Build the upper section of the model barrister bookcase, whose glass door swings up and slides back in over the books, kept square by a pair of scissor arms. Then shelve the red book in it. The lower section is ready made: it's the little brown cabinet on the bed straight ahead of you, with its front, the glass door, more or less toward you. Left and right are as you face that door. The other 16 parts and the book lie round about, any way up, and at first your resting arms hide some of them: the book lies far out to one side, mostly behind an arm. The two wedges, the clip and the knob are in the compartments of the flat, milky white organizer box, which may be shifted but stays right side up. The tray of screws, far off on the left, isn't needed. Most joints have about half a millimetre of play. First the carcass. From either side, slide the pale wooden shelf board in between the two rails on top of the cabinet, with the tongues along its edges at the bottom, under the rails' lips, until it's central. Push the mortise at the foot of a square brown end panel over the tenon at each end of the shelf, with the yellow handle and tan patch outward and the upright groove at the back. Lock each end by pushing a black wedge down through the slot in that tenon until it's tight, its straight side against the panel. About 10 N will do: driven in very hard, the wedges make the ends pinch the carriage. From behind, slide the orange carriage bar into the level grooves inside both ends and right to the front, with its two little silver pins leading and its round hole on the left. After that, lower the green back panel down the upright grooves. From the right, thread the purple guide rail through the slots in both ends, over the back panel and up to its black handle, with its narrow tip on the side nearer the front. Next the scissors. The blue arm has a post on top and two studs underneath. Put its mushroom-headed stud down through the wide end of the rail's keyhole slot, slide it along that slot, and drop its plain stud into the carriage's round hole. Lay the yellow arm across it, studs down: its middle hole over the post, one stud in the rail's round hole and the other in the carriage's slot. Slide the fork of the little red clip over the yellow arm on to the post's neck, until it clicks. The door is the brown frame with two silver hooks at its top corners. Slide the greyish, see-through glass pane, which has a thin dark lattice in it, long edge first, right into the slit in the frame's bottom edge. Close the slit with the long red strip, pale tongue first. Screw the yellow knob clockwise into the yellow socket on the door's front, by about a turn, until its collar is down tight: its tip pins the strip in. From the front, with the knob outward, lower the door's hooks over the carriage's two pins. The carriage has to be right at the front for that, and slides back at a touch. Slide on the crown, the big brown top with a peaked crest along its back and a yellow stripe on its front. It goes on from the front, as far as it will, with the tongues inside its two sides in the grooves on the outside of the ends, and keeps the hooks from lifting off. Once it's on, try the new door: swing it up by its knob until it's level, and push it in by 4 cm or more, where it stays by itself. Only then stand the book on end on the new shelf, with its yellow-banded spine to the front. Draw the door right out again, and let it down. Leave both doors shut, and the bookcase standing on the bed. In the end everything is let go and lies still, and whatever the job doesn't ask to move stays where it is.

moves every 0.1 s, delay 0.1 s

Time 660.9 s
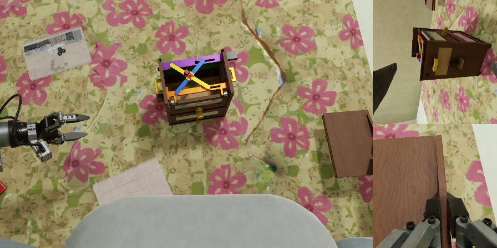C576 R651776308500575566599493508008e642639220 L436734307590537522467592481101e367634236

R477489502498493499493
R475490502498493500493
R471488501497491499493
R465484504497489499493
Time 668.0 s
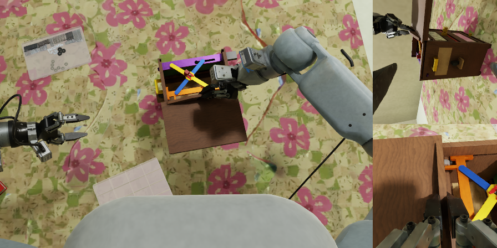C576 R510735328427568490484498599008e614673265 L436734307590537522467592481101e367634236

R500500506
R499500505
R499500504
R499500504
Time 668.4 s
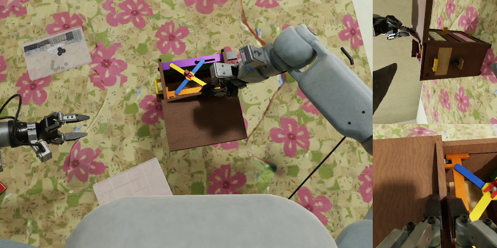C576 R510735330427568491485497599008e614672266 L436734307590537522467592481101e367634236

R499500504
R499499504e501494505
R499499503e502494504
R500500502
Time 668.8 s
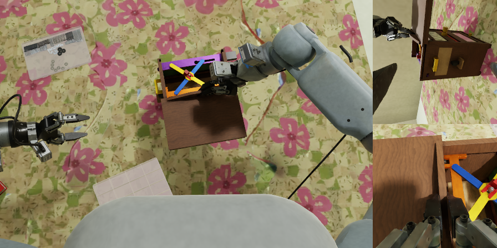C576 R510735331427568490484498599008e613672267 L436734307590537522467592481101e367634236

R500499503
R500499503
R500499502
R500499502
R500499502
R500499502
R500499502
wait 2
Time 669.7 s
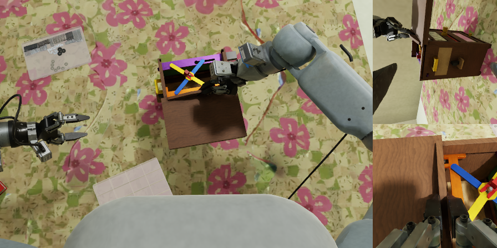C576 R510736331427568490485497599008e613671268 L436734307590537522467592481101e367634236

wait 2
R499500504
R499500507
R498500509
R498500509
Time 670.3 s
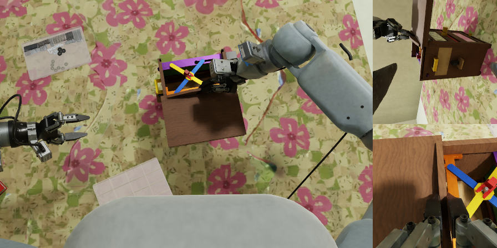C576 R510735333427568491485497599008e613671269 L436734307590537522467592481101e367634236

R499499508
R499499508
R498500510
R498500512
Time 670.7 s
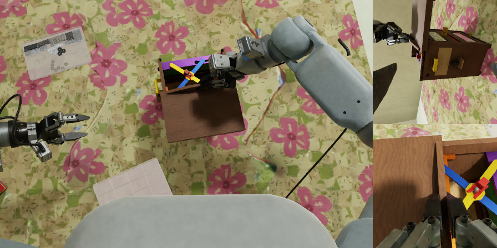C576 R509736336427568491485497599008e611671271 L436734307590537522467592481101e367634236

R498500513e495494513
R498500514e495493514
R498500516
R498500516
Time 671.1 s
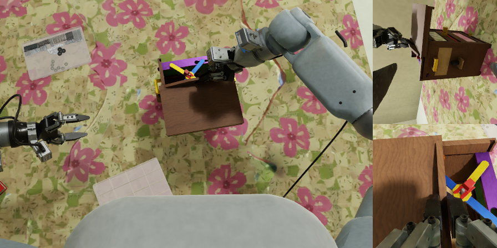C576 R508736341427568491485497599008e608670276 L436734307590537522467592481101e367634236

R498500515
R498500514
R498500514
R498500514
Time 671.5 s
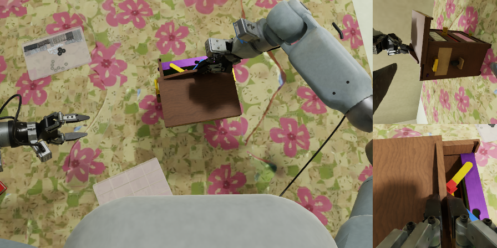C576 R507736347427568491485497599008e604669280 L436734307590537522467592481101e367634236

R498500514e492492513
R498500514e493491514
R498500516
R498499516
